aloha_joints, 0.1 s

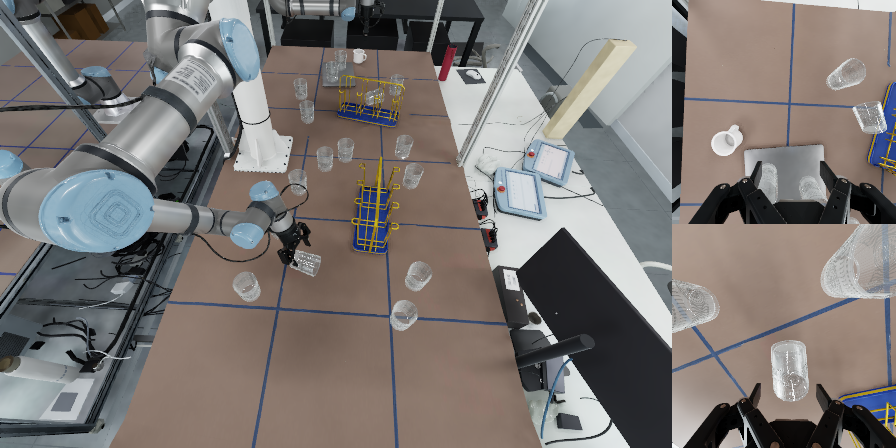R joints 21 -132 119 -38 86 -82, 269 -637 96, 29 -14 -95, 41 91 -1, 88. L joints -90 -90 -93 -90 -138 -4, 499 809 231, 2 -3 -100, 2 -100 3, 88. Camera 403 -1122 1004, -2 57 -82, 100 5 1
[-1.578, -1.565, -1.626, -1.564, -2.417, -0.068, 1.00, 0.362, -2.309, 2.082, -0.655, 1.506, -1.428, 1.00]

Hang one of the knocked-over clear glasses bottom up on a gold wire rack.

[-1.578, -1.565, -1.626, -1.564, -2.417, -0.068, 1.00, 0.300, -2.343, 2.083, -0.586, 1.469, -1.487, 1.00]
